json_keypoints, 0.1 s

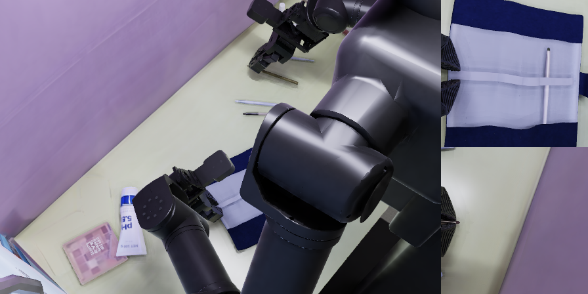R 395 -220 36, 47 16 -87, 31 -95 -1, 5. L 226 146 17, -16 -40 -90, -93 36 0, 11. Camera -71 500 1220, 29 -36 -89, -78 -62 0
{"right": {"points": [338.7, -239.7, 140.7, 390.9, -208.8, 36.4, 398.5, -232.1, 36.2]}, "left": {"points": [244.4, 194.4, 125.6, 211.1, 151.9, 17.3, 240.3, 140.6, 17.3]}}

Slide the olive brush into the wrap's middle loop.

{"right": {"points": [337.9, -242.4, 172.6, 391.1, -214.1, 68.3, 397.3, -233.1, 68.2]}, "left": {"points": [243.1, 195.5, 123.9, 215.0, 151.2, 15.5, 233.6, 144.0, 15.4]}}
